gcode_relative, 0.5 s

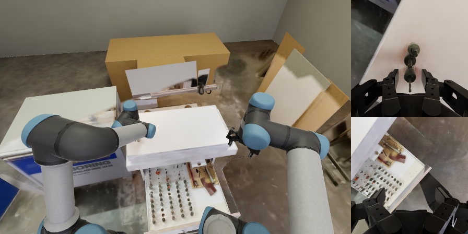R 327 -301 313, -3 0 -100, -64 -77 2, 85. L 602 241 44, 0 0 -100, 64 -77 0, 40. Camera -102 -1 987, 69 -1 -73, -1 -100 0

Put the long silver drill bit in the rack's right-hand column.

T1 G91 G1 X0.0 Y0.0 Z0.0 A0.0 B0.0 C0.0 S85.0
T2 G91 G1 X-1.0 Y-1.5 Z3.7 A0.0 B0.0 C0.0 S0.1
